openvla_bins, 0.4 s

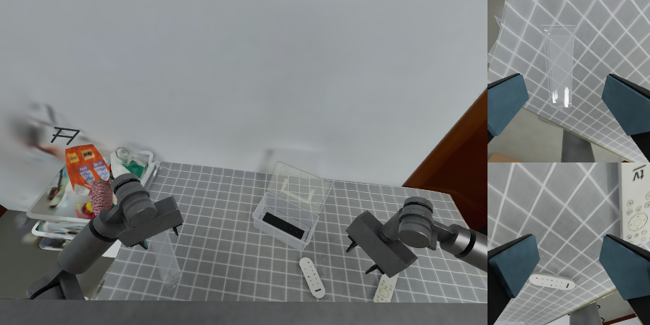R 353 290 701, -7 68 73, 51 65 -56, 64. L -246 218 685, -4 62 79, 88 -35 32, 82. Base. Camera 790, 0 -66 -75

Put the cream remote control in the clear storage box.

174 153 110 134 99 84 201 128 128 128 128 128 128 253 128 128 128
